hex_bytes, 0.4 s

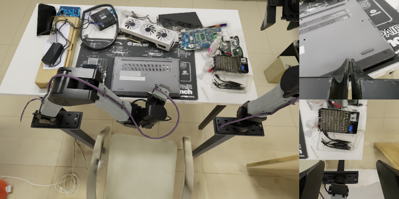R 449 459 500, 3 88 47, 100 -2 -2, 87. L 56 723 373, 38 15 91, 91 10 -39, 3. Camera 773, 1 91 42, 100 -1 0

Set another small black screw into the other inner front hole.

8008008008008008000007E78008048037EB80AFFC
